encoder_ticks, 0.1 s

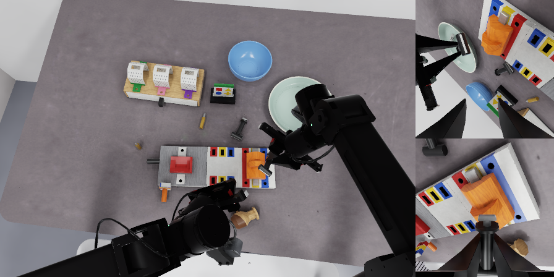R joints 17 108 93 -76 -24 41, 315 -136 113, -16 39 -91, -45 -84 -29, 12. L joints -65 82 61 -22 -23 98, 234 -28 184, 64 -45 -62, -19 69 -70, 30. Camera 144 5 763, 31 3 -95, 9 -100 0
2236,3280,3102,1186,1772,2516,12,1306,2975,2748,1797,1787,3161,30

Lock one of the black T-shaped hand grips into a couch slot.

2258,3260,3099,1187,1691,2615,0,1312,2979,2744,1815,1797,3169,29
